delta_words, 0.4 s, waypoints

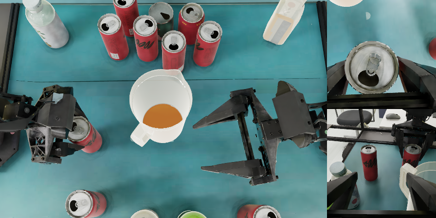R 61 532 92, -96 21 -16, -16 0 99, 64. L -182 683 148, 56 83 -4, -5 -1 -100, 55. Camera 807, -1 96 28, 100 1 0

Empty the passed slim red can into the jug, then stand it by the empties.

R right 1 up 1 tipaway 0 open 1 L right 33 up 49 near 51 cw 9 tipright 1 close 12
